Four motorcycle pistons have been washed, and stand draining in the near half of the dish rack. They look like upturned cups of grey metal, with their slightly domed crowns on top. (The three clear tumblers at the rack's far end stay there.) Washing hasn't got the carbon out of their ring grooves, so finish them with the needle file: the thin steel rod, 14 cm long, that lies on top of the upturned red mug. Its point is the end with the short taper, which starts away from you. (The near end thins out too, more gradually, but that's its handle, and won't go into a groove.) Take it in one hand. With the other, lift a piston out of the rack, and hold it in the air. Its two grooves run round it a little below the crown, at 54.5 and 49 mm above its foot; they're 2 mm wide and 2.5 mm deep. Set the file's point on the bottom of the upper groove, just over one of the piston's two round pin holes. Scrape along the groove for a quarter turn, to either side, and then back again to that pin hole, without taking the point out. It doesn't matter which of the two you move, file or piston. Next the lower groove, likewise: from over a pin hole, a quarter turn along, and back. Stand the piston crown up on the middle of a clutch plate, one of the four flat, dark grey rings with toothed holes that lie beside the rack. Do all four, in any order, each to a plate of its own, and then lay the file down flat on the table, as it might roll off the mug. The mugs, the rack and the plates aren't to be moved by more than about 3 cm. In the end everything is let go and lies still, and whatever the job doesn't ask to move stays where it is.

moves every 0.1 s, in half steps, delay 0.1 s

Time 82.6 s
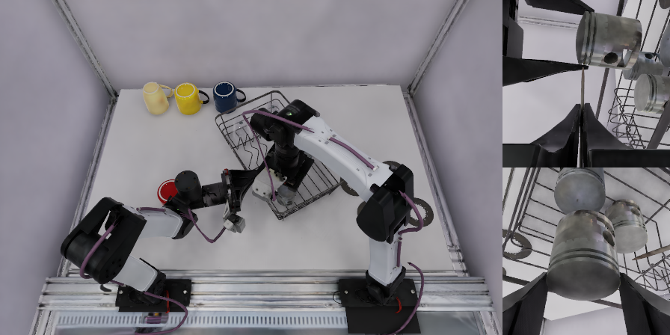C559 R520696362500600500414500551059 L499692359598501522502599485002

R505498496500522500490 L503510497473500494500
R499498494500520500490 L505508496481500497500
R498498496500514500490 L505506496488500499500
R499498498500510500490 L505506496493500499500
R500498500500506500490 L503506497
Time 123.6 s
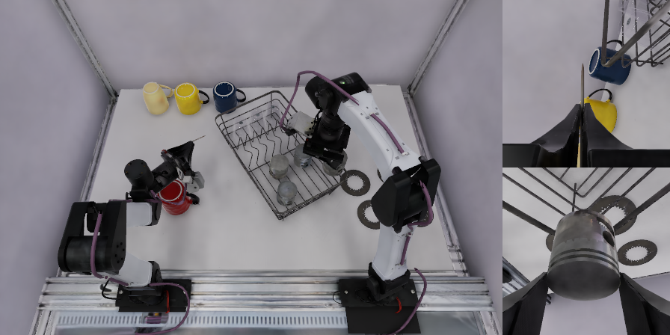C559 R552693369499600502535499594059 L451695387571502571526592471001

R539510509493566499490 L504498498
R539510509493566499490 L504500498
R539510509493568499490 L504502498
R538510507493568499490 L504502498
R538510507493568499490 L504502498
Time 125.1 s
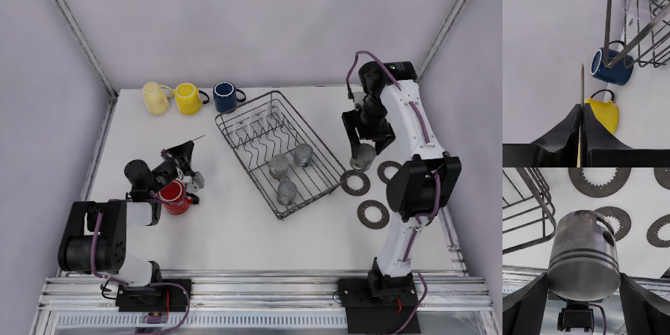C559 R572693372500600503599500512059 L451695387571501571526592472001

R524522509492564501490
R512528508492558501490
R505532506491550500490
R504536505489544500490
R505540502489542500490
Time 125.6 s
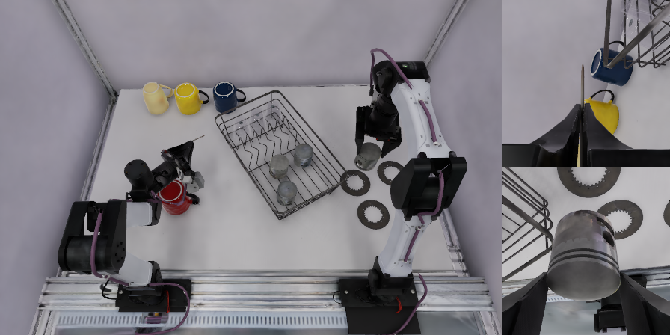C559 R575694373500600502598501481059 L451695387571501570526592472001

R508544503490542502490
R508542503492540501490
R506532504494530501490
R506522504496520500490
R506516504496514502490
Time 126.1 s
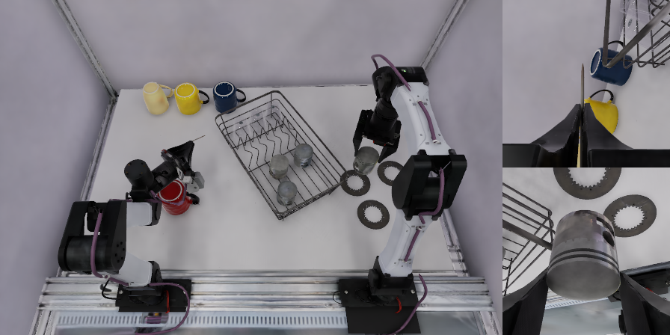C559 R575698373500600500593500464059 L451695387571501570526592472001

R506514499496510500490
R506514499494510501490
R505514498494508501490
R504512498496504500490
R502512499
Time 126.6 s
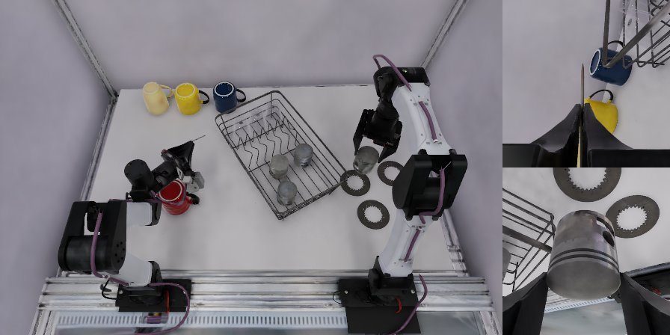C559 R576699373500600500591500459059 L451695387571501570526592472001

R500510500
R500506500
hold
hold
hold
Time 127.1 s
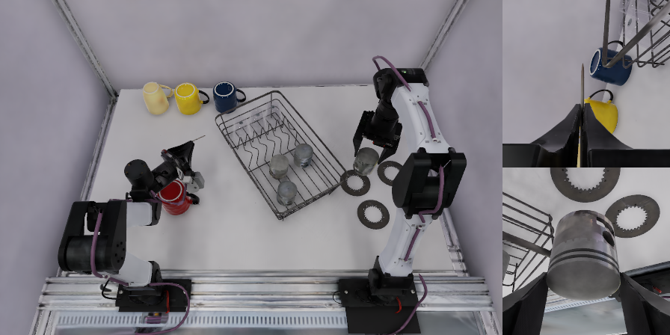C559 R576700373500600498591499459059 L451695387571501570526592472001

R500510500500516500490
R500520500500534500490
R500530500500548500490
R502528504504556500490
R501532506508558499490
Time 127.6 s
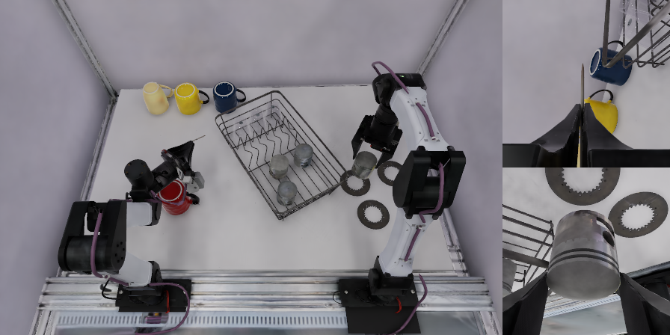C559 R576705372500600495585497447059 L451695387571501570526592472001

R500536509510560498490
R499534512513544499490
R498526516517528499490
R499518518517516499490
R501510517517508499490
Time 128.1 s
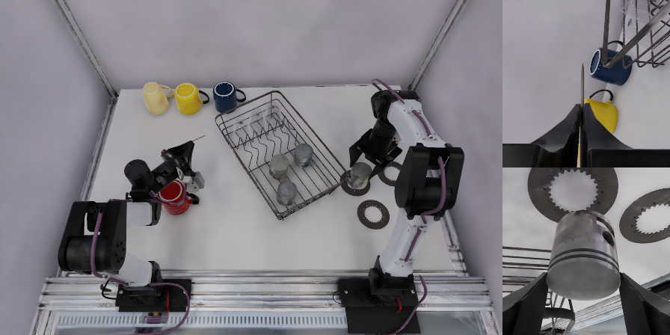C559 R575718371499600491568494427059 L451695387571501570526592472001

R500502515517506499490
R501498513515504500490
R500494511513502499490
R502490510513502499490
R502490510513502499490
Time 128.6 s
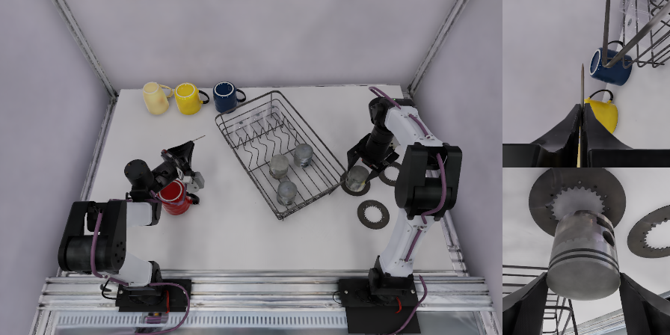C559 R575723372499600494566496425059 L451695387571501570526592472001

R501494506511502500490
R502490505509502500490
R501484506511502500490
R501480506509502500490
R502478504509500500490
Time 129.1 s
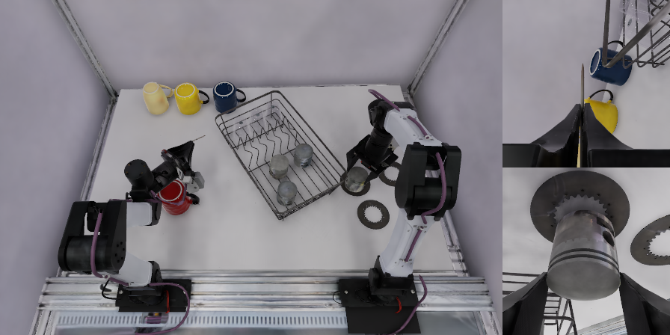C559 R575726373499600495566497425059 L451695387571501570526592472001

R502476504509500500490
R502476504508500499490
R502478504506500499490
R501482502
R501490502
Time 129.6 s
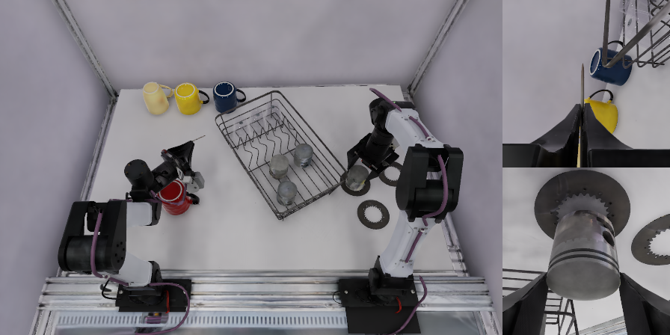C559 R575724373500600498566499425059 L451695387571501570526592472001

R500496500
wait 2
R505504506
R511510510
R514514516
R513516518
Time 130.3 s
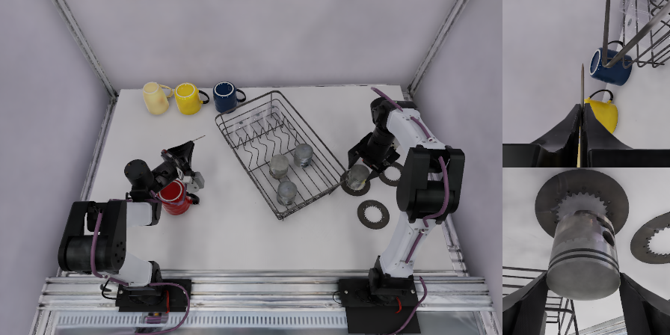C559 R576723373500600498565499424059 L451695387571501570526592472001

R508522518
R505530515
R501532513
R503536512
R502538510
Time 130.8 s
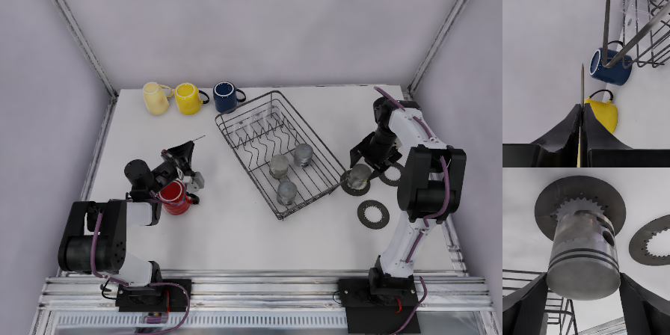C559 R577723374500600499565499424059 L451695387571501570526592472001

R501538508
R502536504
R501536502
R502534499496496500490
R502534499494496501490
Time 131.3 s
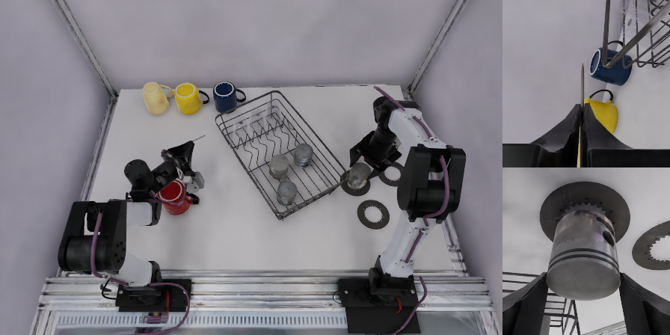C559 R577724375500600500565501424059 L451695387571501570526592472001

R502534499494496501490
R501530497494498501490
R501520497
R499508498
R501504497
